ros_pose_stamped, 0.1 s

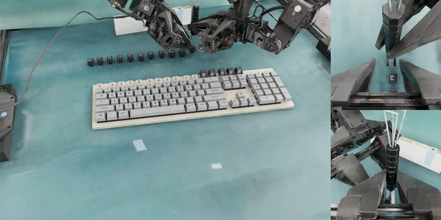R 159 -49 95, 77 62 -13, 63 -78 -1, 11. L 163 -37 42, -5 -76 -65, -100 6 0, 32. Camera -447 179 487, 65 -17 -74, -24 -97 1
right_pose: {position: {x: 0.1594, y: -0.0486, z: 0.0949}, orientation: {x: -0.710, y: -0.248, z: -0.620, w: 0.224}}
right_gripper: {position: 0.0109}
left_pose: {position: {x: 0.1628, y: -0.0373, z: 0.0417}, orientation: {x: 0.621, y: -0.661, z: 0.287, w: 0.307}}
left_gripper: {position: 0.0316}

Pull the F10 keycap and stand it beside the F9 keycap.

right_pose: {position: {x: 0.1593, y: -0.0485, z: 0.0949}, orientation: {x: -0.710, y: -0.248, z: -0.619, w: 0.224}}
right_gripper: {position: 0.0000}
left_pose: {position: {x: 0.1580, y: -0.0488, z: 0.0237}, orientation: {x: 0.620, y: -0.666, z: 0.281, w: 0.306}}
left_gripper: {position: 0.0323}
